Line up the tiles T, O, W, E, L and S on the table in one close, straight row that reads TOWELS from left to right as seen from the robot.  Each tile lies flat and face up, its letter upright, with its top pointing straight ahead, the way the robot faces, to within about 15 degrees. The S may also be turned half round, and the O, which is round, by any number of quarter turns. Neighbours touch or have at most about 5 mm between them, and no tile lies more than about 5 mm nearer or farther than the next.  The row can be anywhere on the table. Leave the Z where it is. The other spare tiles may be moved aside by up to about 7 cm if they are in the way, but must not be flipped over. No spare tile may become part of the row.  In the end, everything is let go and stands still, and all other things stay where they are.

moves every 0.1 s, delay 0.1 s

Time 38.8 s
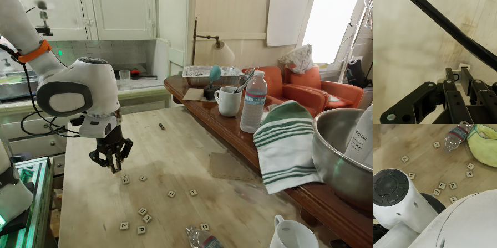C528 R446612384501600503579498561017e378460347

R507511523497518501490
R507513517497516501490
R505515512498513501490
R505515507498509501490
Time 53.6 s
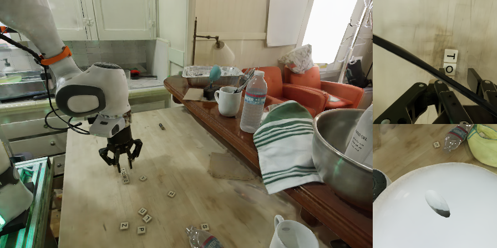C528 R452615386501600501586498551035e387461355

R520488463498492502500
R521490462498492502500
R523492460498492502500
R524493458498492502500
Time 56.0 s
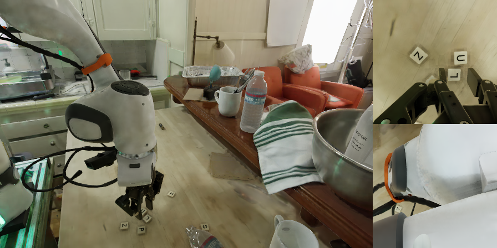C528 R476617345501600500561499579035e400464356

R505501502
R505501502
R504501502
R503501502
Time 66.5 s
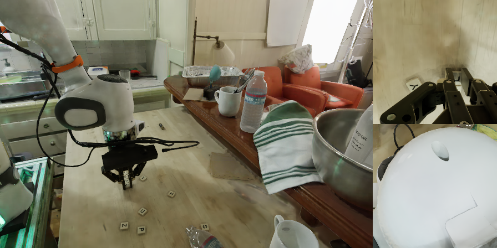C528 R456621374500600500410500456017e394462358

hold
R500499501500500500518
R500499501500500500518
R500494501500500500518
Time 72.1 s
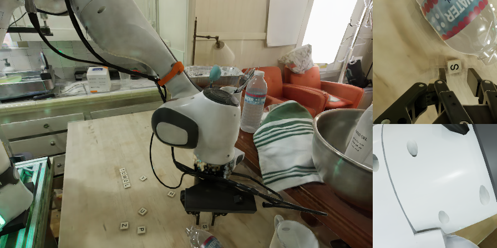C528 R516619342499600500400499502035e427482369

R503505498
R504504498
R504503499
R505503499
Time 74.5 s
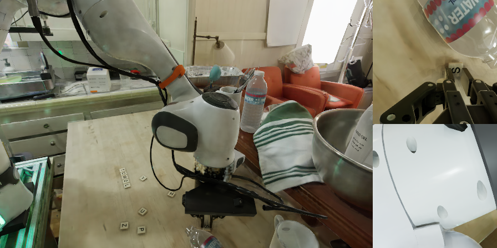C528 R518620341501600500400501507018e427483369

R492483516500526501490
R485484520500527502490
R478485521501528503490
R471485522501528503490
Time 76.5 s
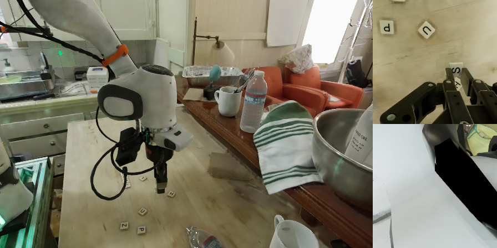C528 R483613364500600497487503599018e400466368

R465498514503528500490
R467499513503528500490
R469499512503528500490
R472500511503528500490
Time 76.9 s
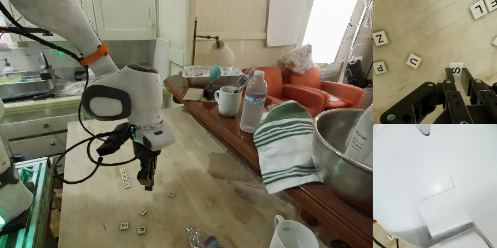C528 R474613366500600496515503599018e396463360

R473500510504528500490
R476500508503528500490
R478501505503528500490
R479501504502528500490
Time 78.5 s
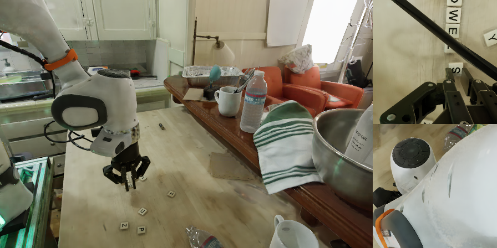C528 R461616367500600501591499542018e391462350

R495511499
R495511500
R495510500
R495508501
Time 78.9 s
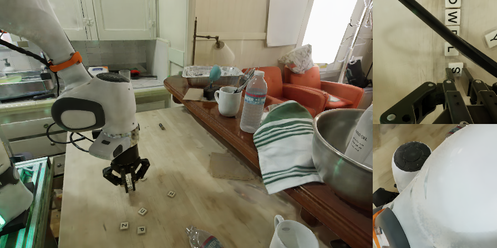C528 R460618368500600501592499540018e392462353

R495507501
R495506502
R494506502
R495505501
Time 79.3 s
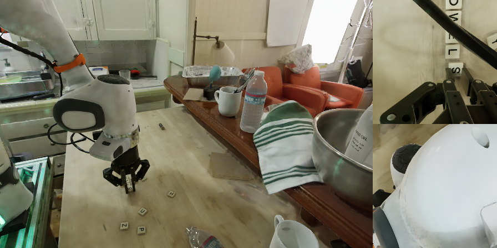C528 R460620368500600501592499539018e393462355

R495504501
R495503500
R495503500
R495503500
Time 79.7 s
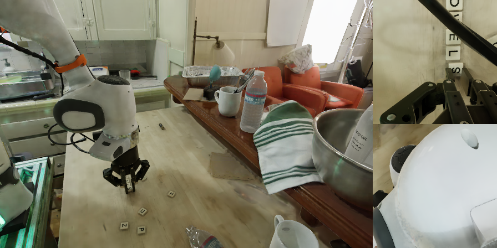C528 R460620368500600500592500540018e394462356

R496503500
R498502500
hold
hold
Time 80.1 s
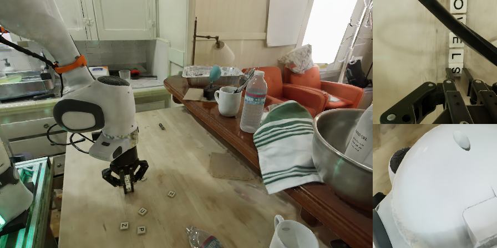C528 R458621369499600500591501540018e394462357

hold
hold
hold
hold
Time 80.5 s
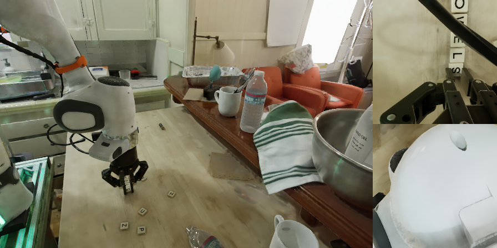C528 R458621368499600499592501540018e394463357

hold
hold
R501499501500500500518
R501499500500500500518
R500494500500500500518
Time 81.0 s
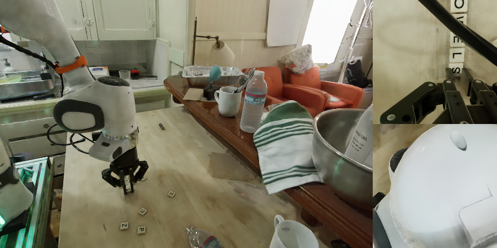C528 R459621368499600499592501540025e394462356

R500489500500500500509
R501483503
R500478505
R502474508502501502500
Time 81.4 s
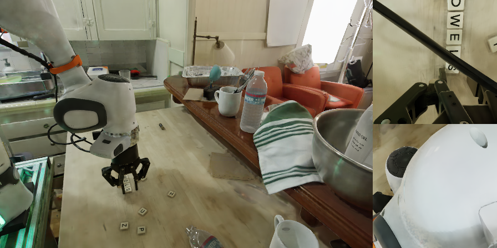C528 R460618368501600498591500541034e392462353

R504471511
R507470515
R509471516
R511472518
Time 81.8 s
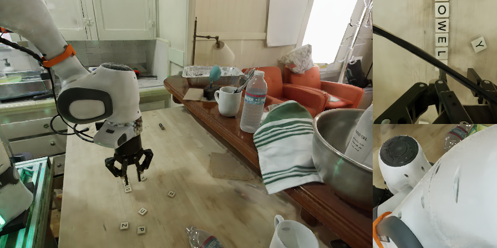C528 R463611373501600500591499541034e388461347

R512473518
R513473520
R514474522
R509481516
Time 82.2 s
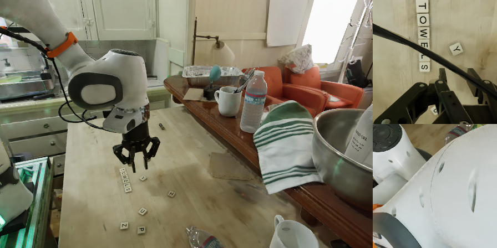C528 R468604379501600501591499541034e386461345

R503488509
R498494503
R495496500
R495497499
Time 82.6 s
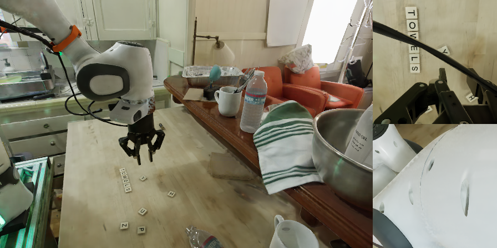C528 R470602382501600501591498541034e386461345

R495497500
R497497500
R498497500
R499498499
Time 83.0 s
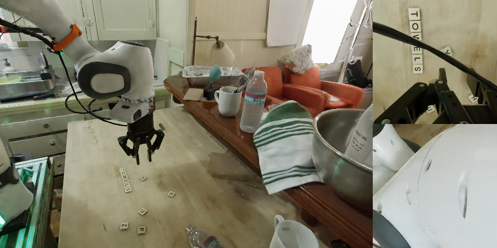C528 R469602382499600499591501540034e386461345

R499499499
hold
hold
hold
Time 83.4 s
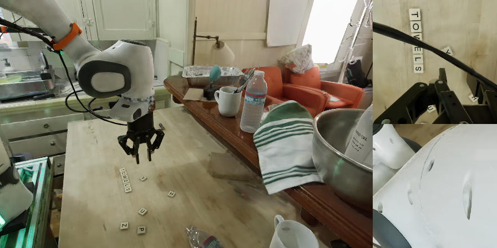C528 R469601382499600499592501540034e386461345

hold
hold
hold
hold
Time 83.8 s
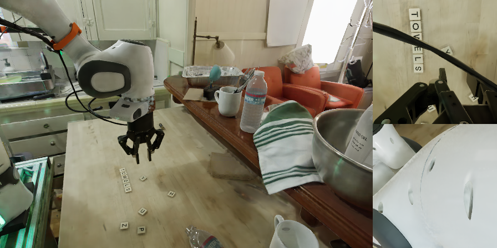C528 R469601382499600499592501540034e386461345

hold
hold
hold
hold
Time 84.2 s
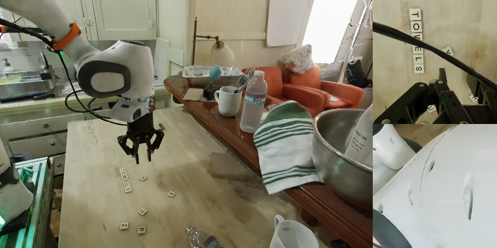C528 R469601382499600499592501540034e386461345

hold
hold
hold
hold
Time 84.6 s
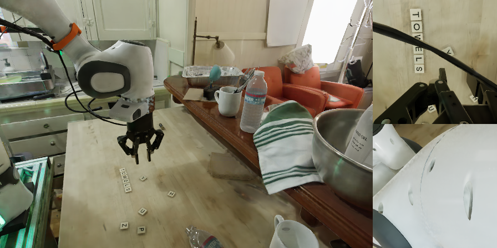C528 R469601382499600499592501540034e386461345

done
